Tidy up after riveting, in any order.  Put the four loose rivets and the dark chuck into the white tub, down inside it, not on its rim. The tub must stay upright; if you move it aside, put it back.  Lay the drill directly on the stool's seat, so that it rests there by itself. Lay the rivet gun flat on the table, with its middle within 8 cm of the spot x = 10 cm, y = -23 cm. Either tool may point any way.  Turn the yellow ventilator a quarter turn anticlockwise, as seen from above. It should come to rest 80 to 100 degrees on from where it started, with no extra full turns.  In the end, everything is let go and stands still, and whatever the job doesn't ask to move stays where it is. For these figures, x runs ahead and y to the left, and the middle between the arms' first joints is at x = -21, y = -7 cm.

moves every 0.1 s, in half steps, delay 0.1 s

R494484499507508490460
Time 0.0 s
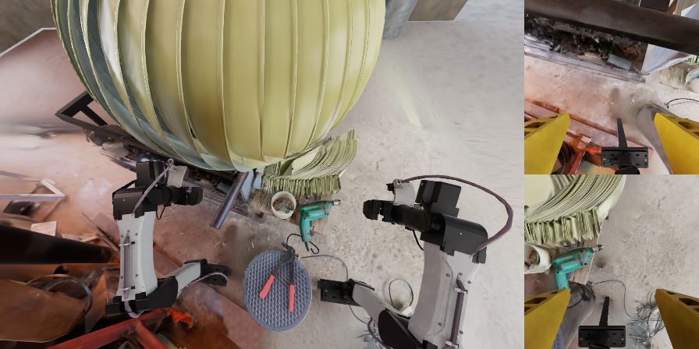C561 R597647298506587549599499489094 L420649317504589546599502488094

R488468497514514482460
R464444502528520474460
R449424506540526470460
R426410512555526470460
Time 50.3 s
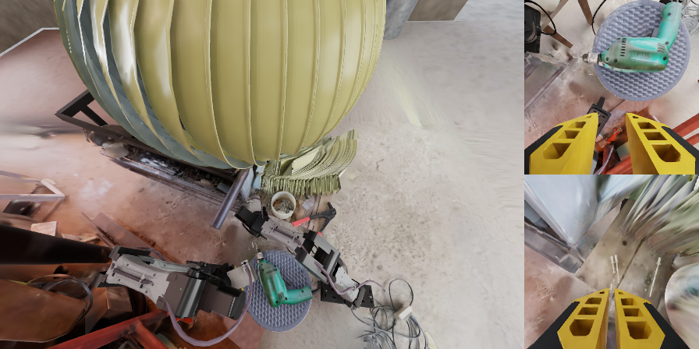C561 R484715322499577564598488516004 L471670244529595513542500409030

R533318477477472513500
R549328488470472510500
R562348505470470513500
R568366513472464516500
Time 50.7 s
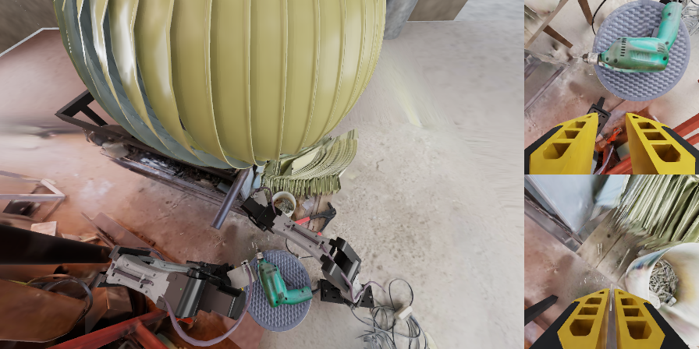C561 R494696316496588548595489529004 L471670244529595513542500409030

R579418518471462512500
R586464520473462508500
R569508530483466508500
R553534540492470509500
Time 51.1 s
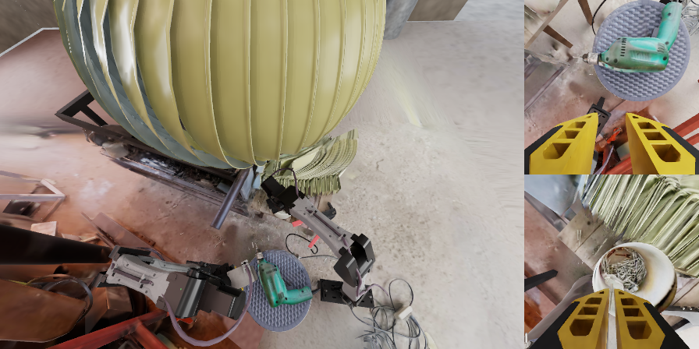C561 R510691321491595528591496542004 L471670244529595513542500409030

R524558532498480507500
R505572526500490503500
R499570508494494499500
R504556495493498498500
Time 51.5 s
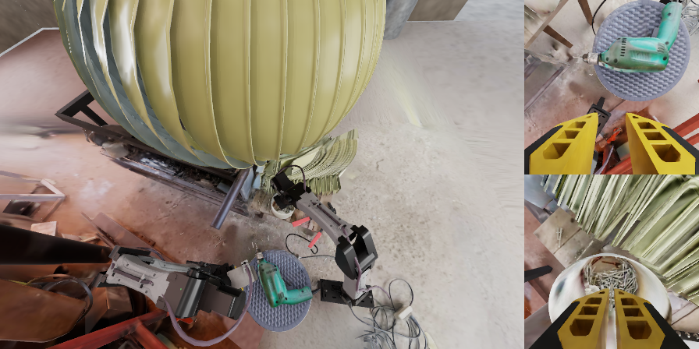C561 R515702326487596525587499549004 L471670244529595513542500409030

R505520496
R502496503
R499492506502502503500
R498498507501504504500
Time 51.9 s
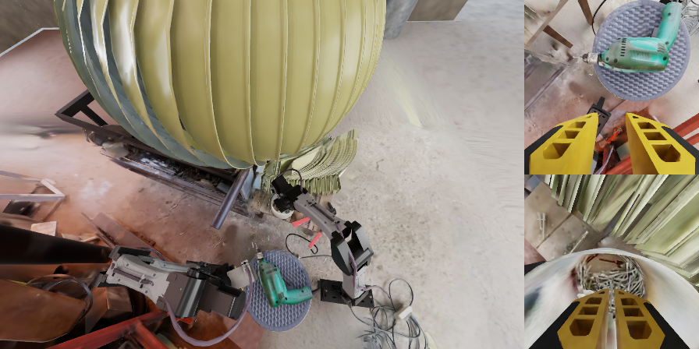C561 R515709325488597522587499550004 L471670244529595513542500409030

R499498506501504504500
R499496506
R501492504
R500490507502504503500
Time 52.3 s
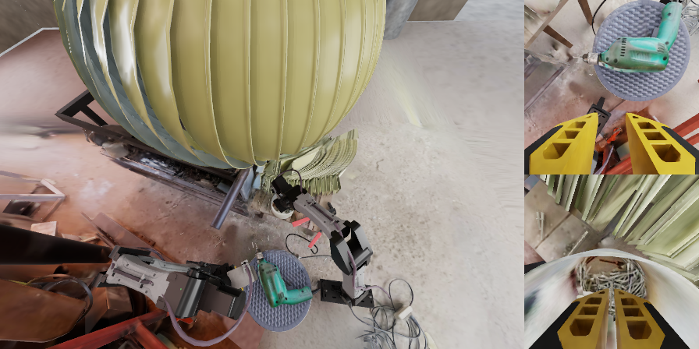C561 R515710325488597521587500550004 L471670244529595513542500409030

R500490507502504503500
R500490507502504503500
R500490507502504503500
R500490507502504503500
R500490507502504503500
R499490506
R501492504
R498492504
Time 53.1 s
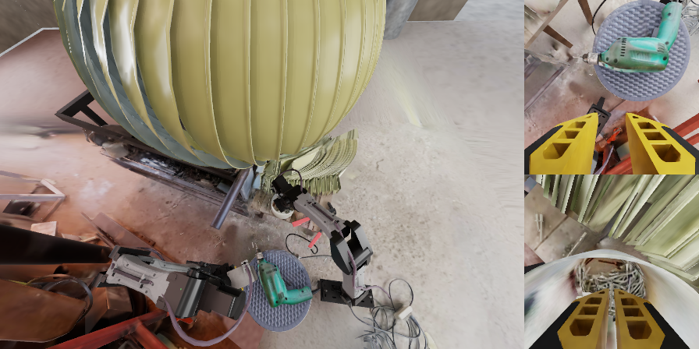C561 R515710325488597522587500549004 L471670244529595513542500409030

R500492503
R498492501
R498492501
R498492501
R498492501
R498492501
R498492501
R498492501
R498492501501500502514
R498492501501500502508
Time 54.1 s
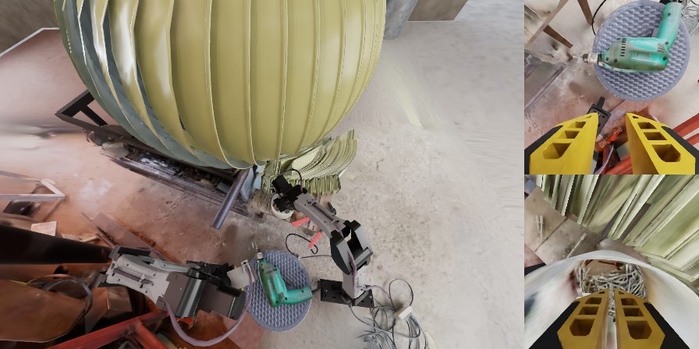C561 R515710326488597522587500548006 L471670244529595513542500409030

R498492501
R500492503
R500492503
R500492503
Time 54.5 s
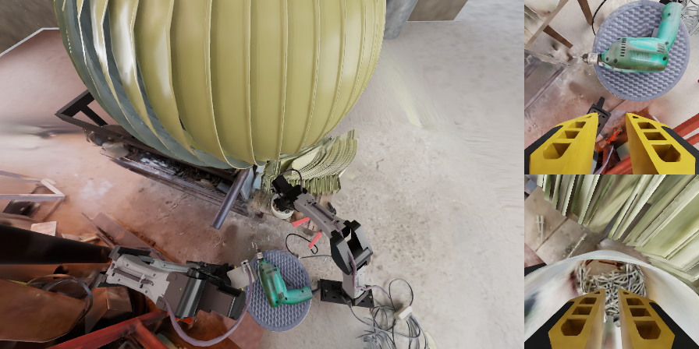C561 R515710325488597522587500548012 L472670244529595513542500409030

R500492503
R500458497504500502500
R501424492
R495384494513500507500
R483352508525500513500
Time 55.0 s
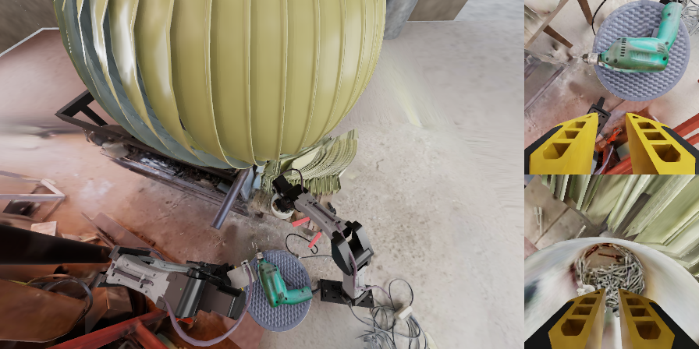C561 R517707324489598519588500548012 L472670244529595513542500409030

R454356513540500520500
R433376514553504523500
R408426508561510514507
R405474495558520501507
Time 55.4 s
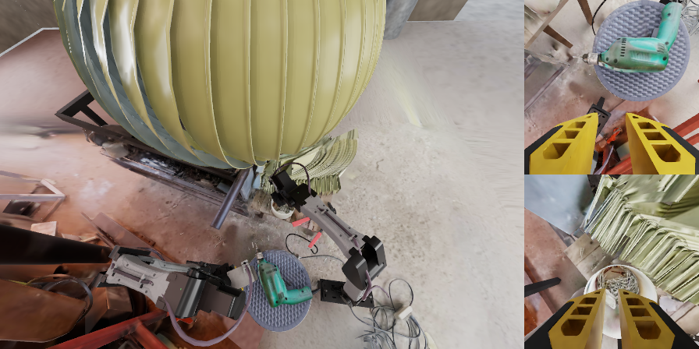C561 R507684328475587542588501548013 L472670244529595513542500409030

R419520486554534491500
R435540487551546488500
R450566493545554490500
R460592498541560494500
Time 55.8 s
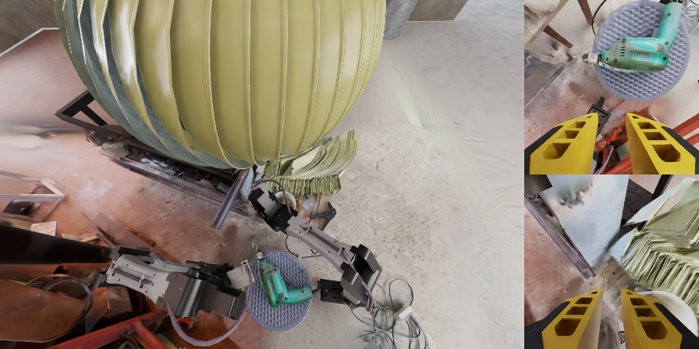C561 R487681326475568569592493539018 L472670244529595513542500409030

R477626510524554505500
R489644519509546515500
R511638521487526520500
R530628520473508521500
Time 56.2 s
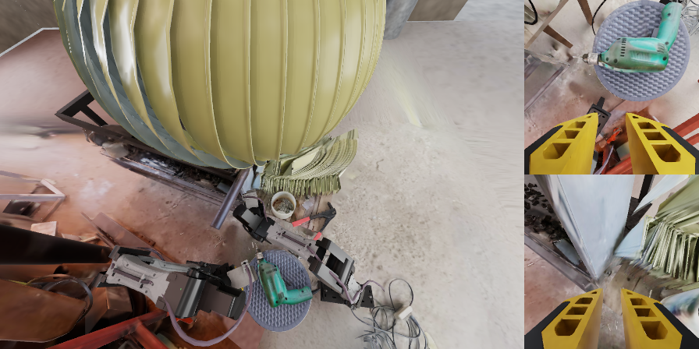C561 R478698327486558580598498519018 L472670244529595513542500409030

R538602514476502508500
R535588503482502496500
R517570489487500490500
R506554485491498492500
